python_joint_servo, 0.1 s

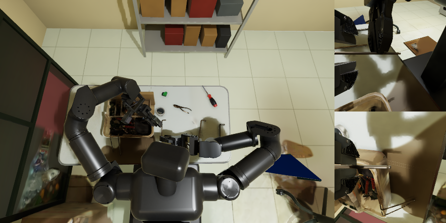R joints 89 -123 -54 -152 55 16 39, 246 24 181, 26 64 -73, -22 77 60, 7. L joints 63 150 45 -86 -37 -67 20, 313 59 220, -47 -58 -67, 25 64 -73, 31. Camera 70 6 1223, 32 -1 -95, 1 -100 1
right.servo_j([1.560, -2.153, -0.941, -2.655, 0.962, 0.281, 0.686])
right.gripper.move(0.007)
left.servo_j([1.099, 2.619, 0.790, -1.508, -0.639, -1.165, 0.355])
left.gripper.move(0.031)

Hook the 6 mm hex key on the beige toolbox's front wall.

right.servo_j([1.568, -2.143, -0.953, -2.654, 0.966, 0.272, 0.686])
right.gripper.move(0.000)
left.gripper.move(0.032)
